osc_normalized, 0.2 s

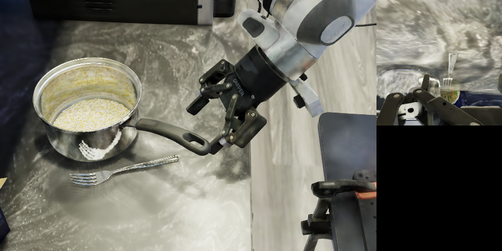R 406 -190 60, 68 26 -69, -35 94 0, 88. Camera 400 428 733, 3 -68 -73, -100 -4 0

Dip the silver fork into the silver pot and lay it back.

[-0.001, 0.002, -0.001, 0.000, 0.000, 0.000, -0.99]
